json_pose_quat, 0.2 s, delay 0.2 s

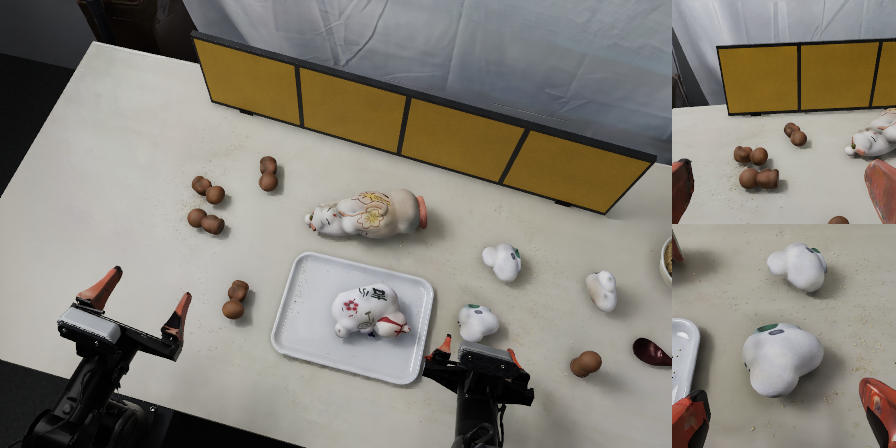R 258 -213 66, 83 -1 -56, -1 -100 0, 93. L 184 282 201, 99 -8 -13, -9 -99 -5, 100. Camera -8 -48 985, 42 11 -90, 26 -97 0
{"right": {"position": [0.258, -0.213, 0.066], "rotation": [0.003, 0.882, -0.001, 0.471], "gripper": 0.093}, "left": {"position": [0.184, 0.282, 0.201], "rotation": [0.009, 0.749, -0.051, 0.660], "gripper": 0.100}}

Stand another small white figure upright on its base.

{"right": {"position": [0.286, -0.211, 0.045], "rotation": [-0.004, 0.879, 0.011, 0.476], "gripper": 0.092}}
